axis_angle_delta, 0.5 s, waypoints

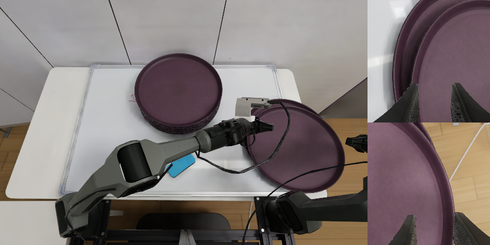R 206 -578 135, 44 1 -90, -17 -98 -10, 28. L 291 -250 121, 43 -55 -71, -32 -84 45, 24. Camera -1 -2 761, 42 -1 -91, -2 -100 0

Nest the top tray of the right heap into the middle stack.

right position: -0.4 -1.2 -4.2; rotation: 0.76 -0.64 0.06 0.8; gripper: 2.9
left position: 0.0 -0.4 -4.9; rotation: -0.39 -0.47 0.79 0.7; gripper: 2.4
